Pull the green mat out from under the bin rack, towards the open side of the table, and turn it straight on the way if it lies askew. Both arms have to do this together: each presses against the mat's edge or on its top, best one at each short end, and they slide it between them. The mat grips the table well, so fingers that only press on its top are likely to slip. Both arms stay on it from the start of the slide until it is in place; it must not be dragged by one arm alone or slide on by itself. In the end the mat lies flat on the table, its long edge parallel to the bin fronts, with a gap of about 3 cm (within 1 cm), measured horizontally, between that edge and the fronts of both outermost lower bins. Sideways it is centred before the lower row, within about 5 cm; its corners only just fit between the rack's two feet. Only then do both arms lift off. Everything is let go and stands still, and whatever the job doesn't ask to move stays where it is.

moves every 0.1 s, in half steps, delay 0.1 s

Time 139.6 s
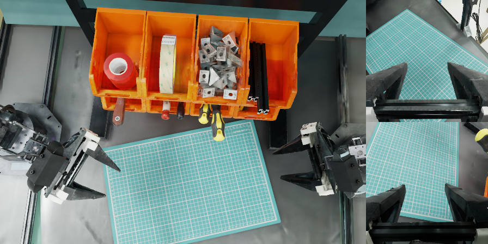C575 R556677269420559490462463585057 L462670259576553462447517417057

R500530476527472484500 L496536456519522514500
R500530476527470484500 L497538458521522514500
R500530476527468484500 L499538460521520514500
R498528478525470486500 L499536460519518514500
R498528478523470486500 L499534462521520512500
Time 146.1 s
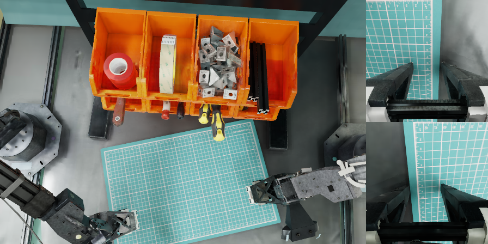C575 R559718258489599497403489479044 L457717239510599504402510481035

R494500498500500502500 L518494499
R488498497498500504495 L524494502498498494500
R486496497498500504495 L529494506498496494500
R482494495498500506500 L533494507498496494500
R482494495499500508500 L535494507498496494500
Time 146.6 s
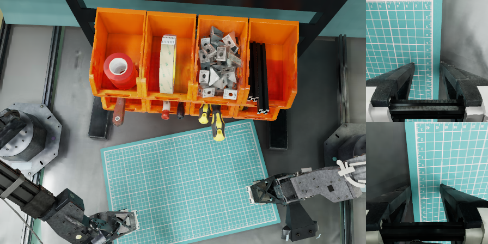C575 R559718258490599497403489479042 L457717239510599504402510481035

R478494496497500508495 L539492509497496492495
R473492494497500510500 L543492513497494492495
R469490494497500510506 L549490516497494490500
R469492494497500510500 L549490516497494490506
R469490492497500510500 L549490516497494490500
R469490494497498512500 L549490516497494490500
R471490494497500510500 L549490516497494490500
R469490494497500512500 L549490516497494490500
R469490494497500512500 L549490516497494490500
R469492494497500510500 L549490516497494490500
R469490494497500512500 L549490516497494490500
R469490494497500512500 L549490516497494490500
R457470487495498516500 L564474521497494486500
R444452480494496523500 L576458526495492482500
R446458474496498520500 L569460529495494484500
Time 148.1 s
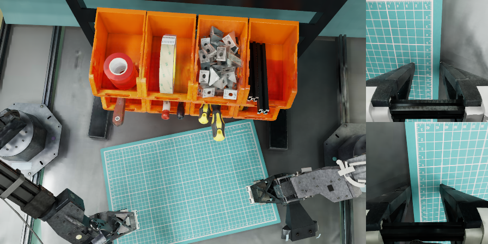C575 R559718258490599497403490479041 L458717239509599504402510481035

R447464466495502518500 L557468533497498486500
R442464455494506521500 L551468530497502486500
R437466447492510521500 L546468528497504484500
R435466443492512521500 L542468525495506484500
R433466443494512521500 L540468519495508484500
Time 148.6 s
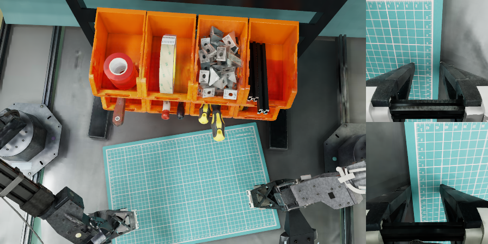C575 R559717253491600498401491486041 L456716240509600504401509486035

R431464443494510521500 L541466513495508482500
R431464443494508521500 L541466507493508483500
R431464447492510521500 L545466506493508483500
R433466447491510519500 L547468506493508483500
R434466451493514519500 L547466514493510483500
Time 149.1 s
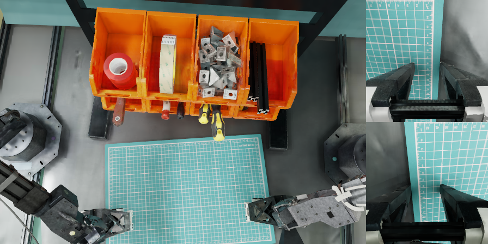C575 R557718245491600500401491494041 L454716241509600504401509494035

R432464455494516521500 L550466522491512483500
R429464470494516521500 L547466530491512483500
R430466484493514519500 L547468534491508483500
R431468496495512518500 L549468530491504483500
R432468502495512518500 L548470524493502483500
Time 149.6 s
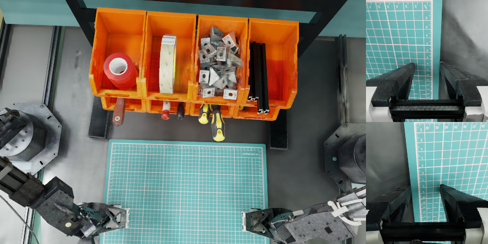C575 R555717239491600501400491504042 L451716245508600502401508506035

R428470506493510519500 L548470520491502483500
R430470508493510519500 L549470516490502481500
R437472511493508519500 L551476512493500483500
R443476513495506518500 L553480506493498485500
R445480515495506518500 L553486506493498485500
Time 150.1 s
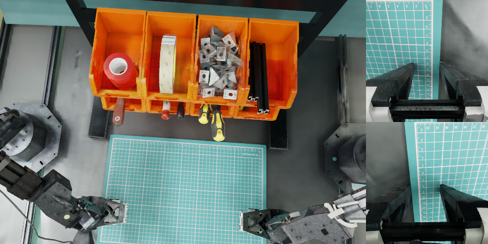C575 R553718238491600501401491506042 L450717247508600502401508508035

R445478513495506518500 L553484506493498485500
R445478513495506518500 L552482504493498485500
R445478513495506516500 L552482504493498485500
R445478513495506516500 L551484506493498485500
R445478513495506518500 L553482506495498484500
R445478513495506518500 L553482506495498484500
R445478513495506516500 L553482506495498484500
R445478513495506516500 L553482506495498484500
R472488506497502508500 L526492502497500492500
R500502502500500500500 L500500500500500500500
R500498500500500500514 L500498500500500500514
R498494500500500502506 L502496500500500498507
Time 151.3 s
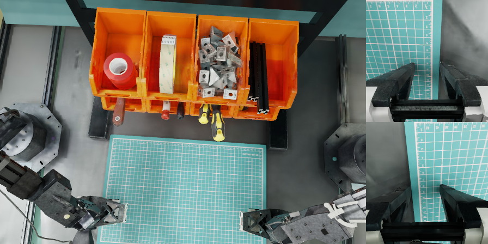C575 R553718238491600501401491507043 L450717247509600502401509508036

R502484502500500502511 L498484500500500500512
R506472502500500500507 L494472498500500500507
R508446497498500502505 L494448498498500498511
R506426498 L496430496498500498507
R503418494 L495424492
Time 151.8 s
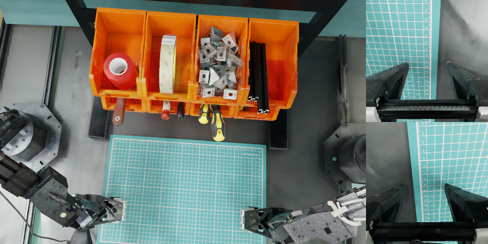C575 R554714240492600503401492507056 L450712249508600503401508506055

R501420492 L495426492
R503436490 L495442490
R501450490 L495456488496504498500
R501466490 L497472488496504498500
R499476488 L499482490
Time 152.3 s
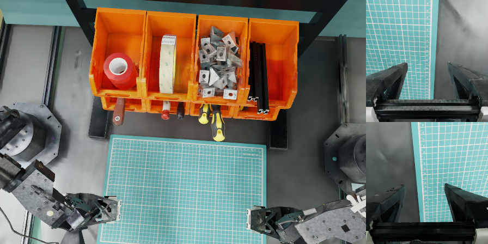C575 R555703240492600503401492508056 L449701249508600503400508505056

R499482488 L501488488
R499484488 L499490490
R499484490 L499490490
R499488490 L499490490
R498492494 L501492492
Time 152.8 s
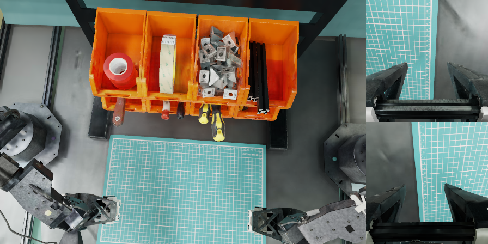C575 R555701239491600502401491507056 L449700248508600502401508506056

R500496498 L500496494
hold
hold
hold
hold
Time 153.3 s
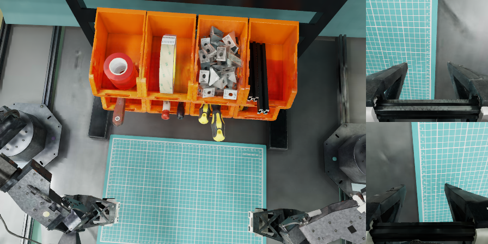C575 R555700239490600501401490507056 L449699248509600501401509507056

hold
hold
hold
hold
hold
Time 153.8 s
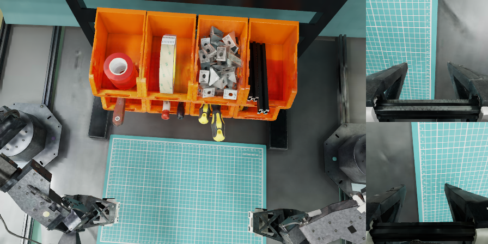C575 R555700239490600501401490507056 L449699248509600501401509507056

hold
hold
hold
hold
hold
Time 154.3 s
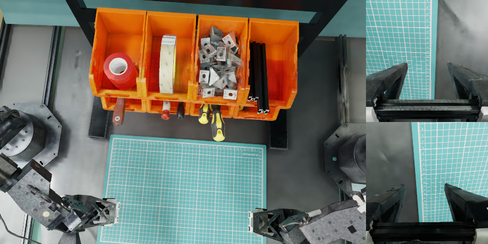C575 R555700239490600501401490507056 L449699248509600501401509507056

done
